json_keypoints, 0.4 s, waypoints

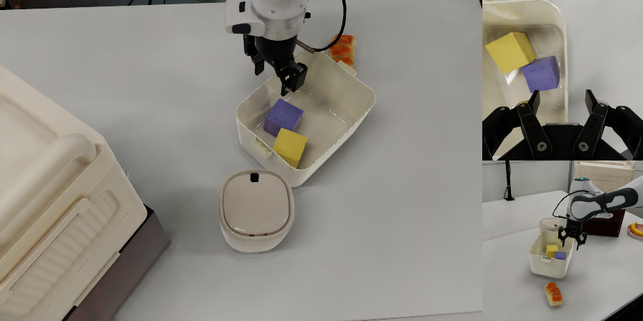R 559 156 129, 3 4 -100, -72 -69 -5, 71. Camera 1060 75 864, -40 2 -91, 0 100 2
{"arm": {"points": [555.3, 151.2, 249.3, 591.5, 187.7, 131.7, 525.6, 125.0, 127.2]}}

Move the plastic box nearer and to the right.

{"arm": {"points": [549.1, 147.9, 225.7, 586.5, 184.7, 108.5, 520.6, 121.7, 103.3]}}
